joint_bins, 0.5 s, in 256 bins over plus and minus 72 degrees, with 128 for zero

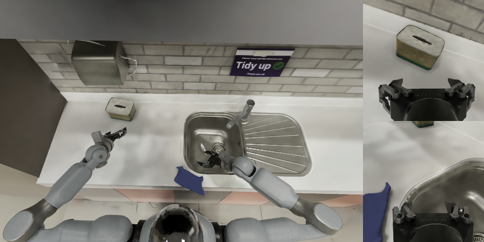R joints 4 12 -56 128 70 -35 -10, 399 -118 60, 39 61 -70, 83 -55 -2, 73. L joints 7 3 37 -120 -125 19 -39, 537 382 125, 76 -2 -64, 19 -95 25, 101. Camera 30 -13 1194, 47 1 -88, 2 -100 0

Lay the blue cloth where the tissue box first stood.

122 114 121 150 109 142 119 255 128 128 128 128 128 128 128 255
